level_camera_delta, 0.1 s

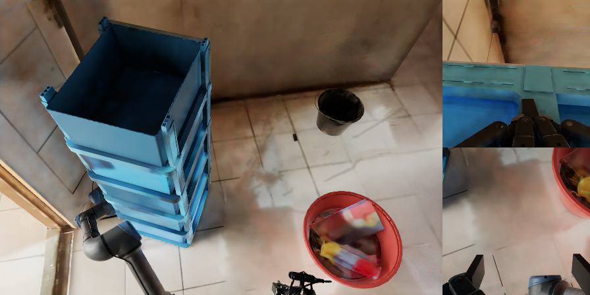R 297 1264 201, 7 88 46, 99 1 -16, 88. L -451 1623 919, 64 12 76, 3 -99 13, 0. Camera 1845, 2 84 54, 100 -3 0

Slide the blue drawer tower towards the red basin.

L515499500501504500500
